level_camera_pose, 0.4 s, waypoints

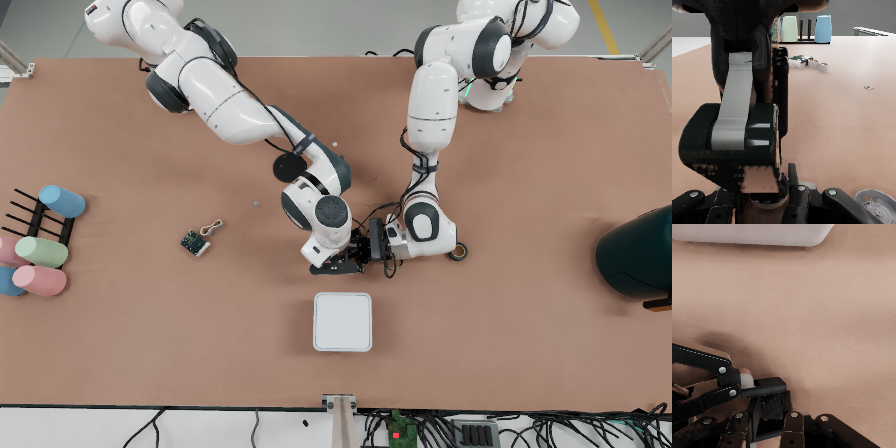R -16 1038 272, -1 100 0, -100 -1 -4, 23. L -17 1047 275, -94 34 -4, -5 0 100, 35. Camera 1061, -1 94 33, 100 1 0
R496759318499600500400499496023 L496762319406534496495500600035

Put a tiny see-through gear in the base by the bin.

R487751319499600500400499495024 L496762319406534496495500600000
